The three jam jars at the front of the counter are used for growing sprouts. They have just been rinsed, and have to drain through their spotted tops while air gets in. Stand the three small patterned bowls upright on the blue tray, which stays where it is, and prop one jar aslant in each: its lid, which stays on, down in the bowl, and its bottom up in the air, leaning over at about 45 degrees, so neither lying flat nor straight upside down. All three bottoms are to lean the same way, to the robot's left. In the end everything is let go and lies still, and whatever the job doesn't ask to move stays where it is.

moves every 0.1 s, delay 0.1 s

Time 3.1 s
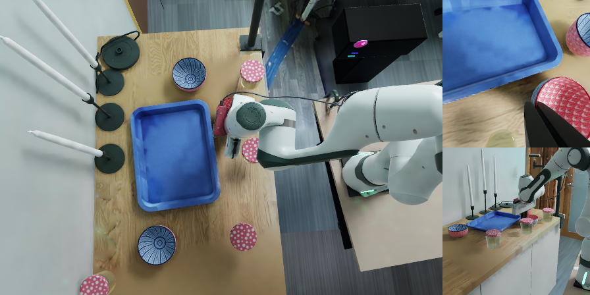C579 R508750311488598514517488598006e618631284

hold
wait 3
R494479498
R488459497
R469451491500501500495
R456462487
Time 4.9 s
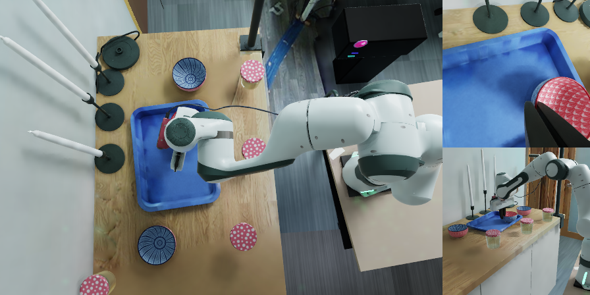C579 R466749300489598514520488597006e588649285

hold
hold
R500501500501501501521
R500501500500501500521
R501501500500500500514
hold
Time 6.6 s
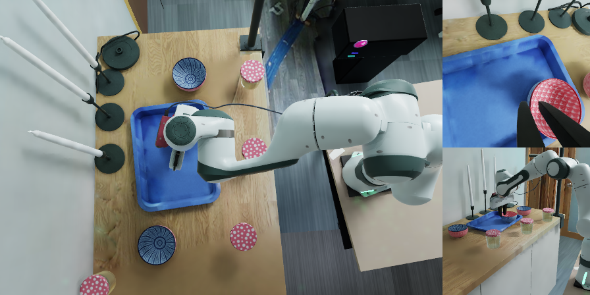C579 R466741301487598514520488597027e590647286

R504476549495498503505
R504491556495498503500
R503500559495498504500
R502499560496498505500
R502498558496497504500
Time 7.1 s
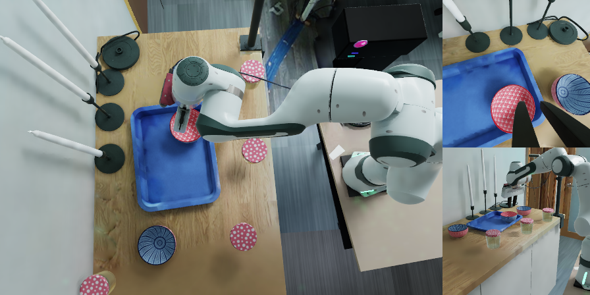C579 R468731328481598507518497598033e594645294

R502498559495497504500
R502499559495498504500
R503498559495498504500
R502501558495497503500
R501504557495497504500
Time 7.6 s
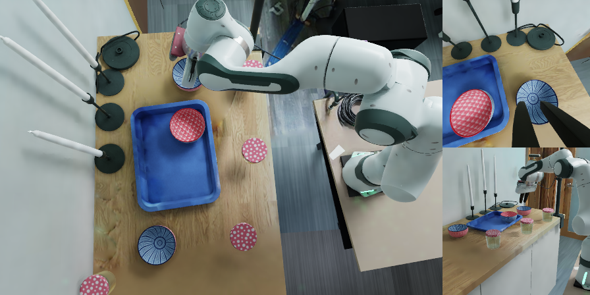C579 R471730360473596498515506599033e593650305

R500511544496498503500
R500514530496498503500
R497508509498498501500
R497501502
R499498497
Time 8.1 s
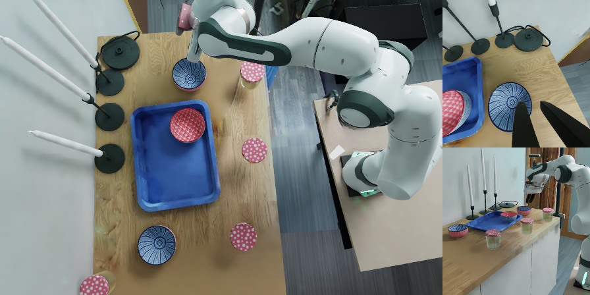C579 R471735378469595492511512599033e590659316

hold
R501501501
hold
hold
hold
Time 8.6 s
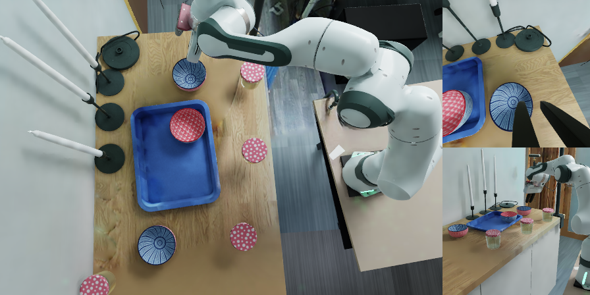C579 R471734377469595492511512599033e590659316

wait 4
R500511500
R500522501
R499530501
R499528501
R499521500
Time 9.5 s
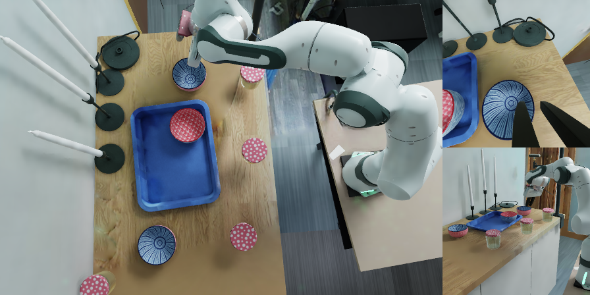C579 R471744378470595492511512599033e589661316

R500516500
R500508500500500501467
R500502500500500501467
R500498500500500501481
R500499500499500500493
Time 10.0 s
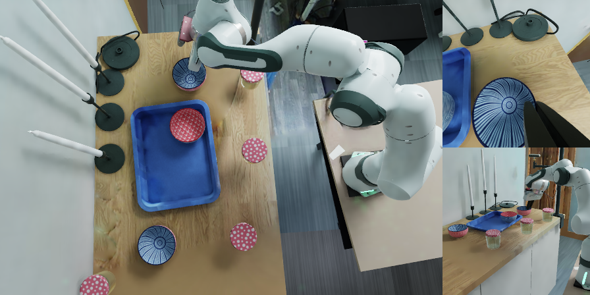C579 R471750378469595492511512599008e588662317

R500499500499500500493
R500498500500500501493
hold
hold
hold
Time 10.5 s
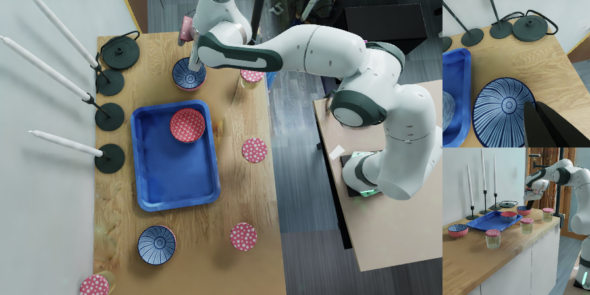C579 R471749378469595492511512599008e588662317

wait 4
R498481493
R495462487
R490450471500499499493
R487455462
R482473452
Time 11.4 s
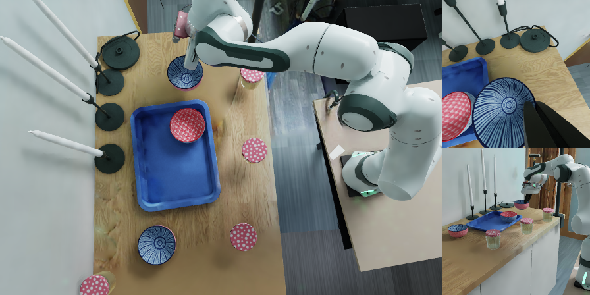C579 R468733369469595491510512599006e590657313

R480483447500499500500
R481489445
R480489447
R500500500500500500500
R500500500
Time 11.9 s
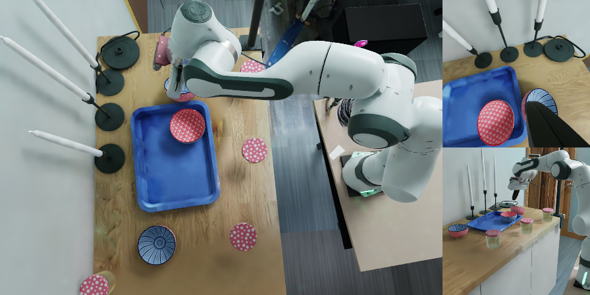C579 R458723341469594490508513599000e590652303

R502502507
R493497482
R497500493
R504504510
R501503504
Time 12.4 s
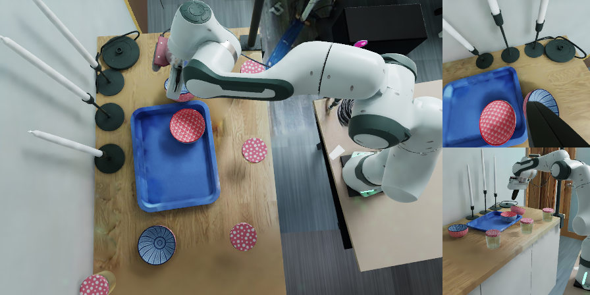C579 R459723343469594490508513599000e590652303

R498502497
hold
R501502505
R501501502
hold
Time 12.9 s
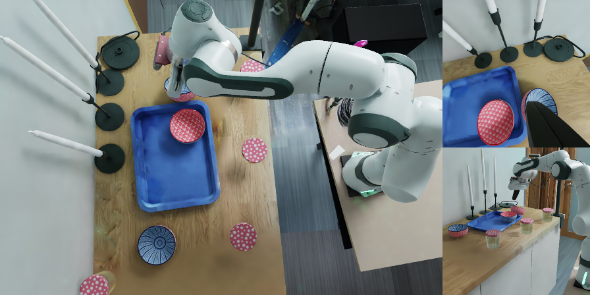C579 R459724344469594490508513599000e590652304

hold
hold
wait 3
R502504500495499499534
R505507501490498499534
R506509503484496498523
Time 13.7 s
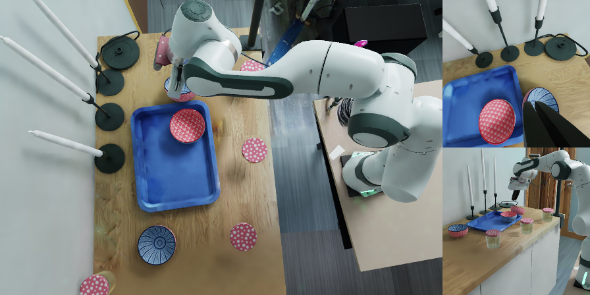C579 R459724343470594486508517598020e589653304

R506510504482495498505
R503513497486496499500
R501517493491498500500
R500519486496499500500
R499519487
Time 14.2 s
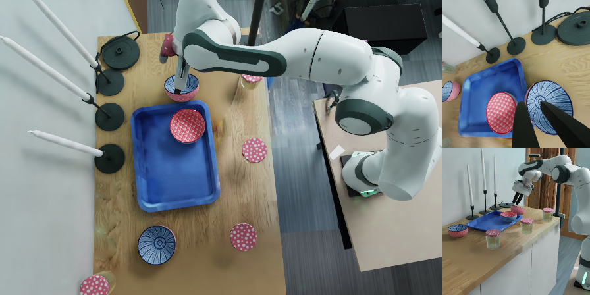C579 R463732342474589463504539592033e587659312

R499519490
R500517489
R499507494500500501467
R500501498500500501467
R500498500500499501482
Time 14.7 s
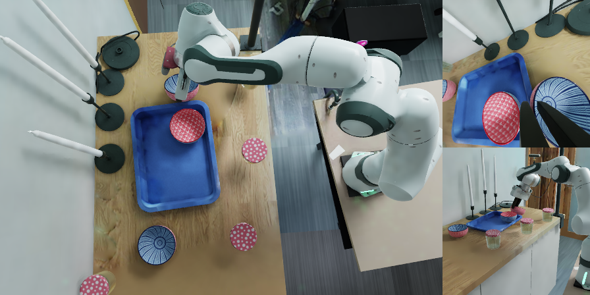C579 R462740338474589463504539592013e587659311

R500500500500499500494
R499499500500500500494
R499499500500500500494
hold
hold
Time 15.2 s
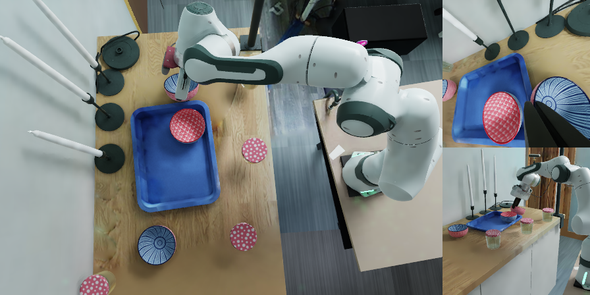C579 R462739338474589463503539592007e587659311

hold
hold
R500484502
R500469503
R497452493503501500494
R495448482507501500494
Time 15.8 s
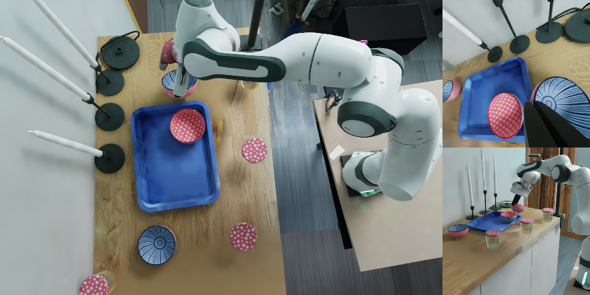C579 R462731338473589464503538592007e587657309

R487468457511501500494
R483489443512501499494
R480507438513502500494
R480507441513502501494
R483503443512501501494
